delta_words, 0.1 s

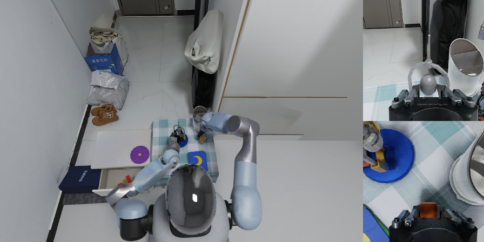R 112 1298 678, -14 98 10, 60 0 80, 32. L -37 1163 664, 13 46 88, 99 0 -15, 35. Camera 1327, -1 84 54, 100 2 0

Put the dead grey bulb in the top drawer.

R right 0 close 32 L left 2 up 1 tipaway 0 close 35
